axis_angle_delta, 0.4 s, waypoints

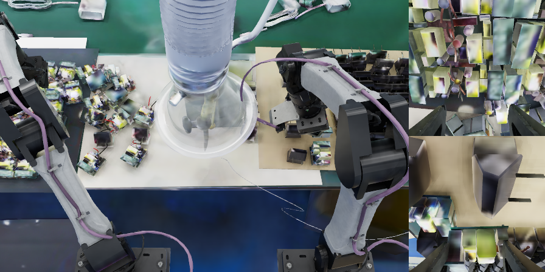R 329 -228 67, -4 -41 -91, 100 2 -6, 44. L 403 458 80, -2 -7 -100, 100 8 -3, 52. Camera -86 44 909, 41 0 -91, 1 -100 0

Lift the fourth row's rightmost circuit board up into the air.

right position: 1.1 -0.5 0.2; rotation: -0.69 -0.68 -0.26 3.3; gripper: 3.2
left position: 0.4 0.7 -2.0; rotation: -0.27 -0.18 0.95 1.7; gripper: 5.0
